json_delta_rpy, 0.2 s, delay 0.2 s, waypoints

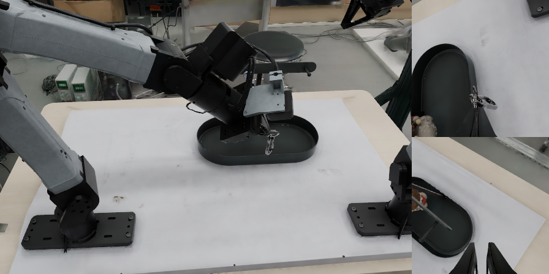R 310 -245 280, 39 42 -82, 60 -79 -12, 11. L 109 -41 153, 21 -70 -69, -92 10 -39, 2. Camera -392 93 557, 77 -4 -64, -5 -100 0

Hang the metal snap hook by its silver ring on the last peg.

{"right": {"position": {"x": 0.1, "y": -0.2, "z": -0.2}, "rotation": {"roll": 0.2, "pitch": -0.1, "yaw": 0.4}, "grip": 0.10}, "left": {"position": {"x": 33.0, "y": -52.3, "z": 26.5}, "rotation": {"roll": -1.9, "pitch": 12.1, "yaw": 0.6}, "grip": 0.00}}
